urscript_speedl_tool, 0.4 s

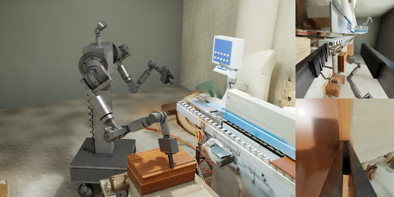R 144 912 1340, 19 90 -39, 38 -43 -82, 0. L 238 719 2468, 50 26 -83, 14 -97 -22, 52. Base. Camera 1057, 0 34 94, 100 0 0

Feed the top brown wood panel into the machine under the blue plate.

speedl(in_tool([0.001, 0.017, -0.053, 0.01, 0.00, 0.00]), a=5) # right
rq_move(255) # right
speedl(in_tool([0.000, 0.000, 0.000, 0.00, 0.00, 0.00]), a=5) # left
rq_move(118) # left
set_base([0.000, 0.000, 0.000])
